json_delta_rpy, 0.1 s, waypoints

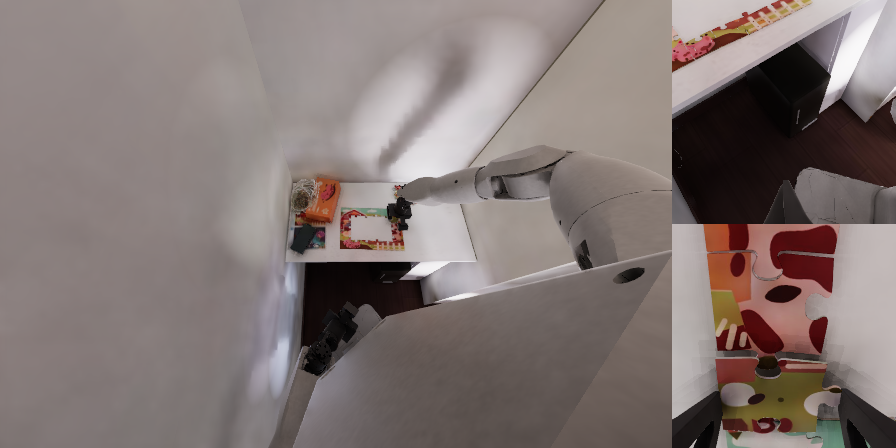R 391 -532 21, -1 -1 -100, 61 79 -2, 61. L 201 -66 181, 20 -75 -63, -97 -25 -1, 0. Base. Head -38 65. Camera 183 7 983, 34 -27 -90, -62 -79 0

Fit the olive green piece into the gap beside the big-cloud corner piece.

{"right": {"position": {"x": -2.5, "y": -3.2, "z": -6.0}, "rotation": {"roll": 0.0, "pitch": 0.1, "yaw": -0.1}, "grip": 0.62}, "left": {"position": {"x": -0.4, "y": -1.0, "z": 0.3}, "rotation": {"roll": 0.3, "pitch": 0.0, "yaw": 0.0}}, "head": {"pan": 0.0, "tilt": -0.3}}
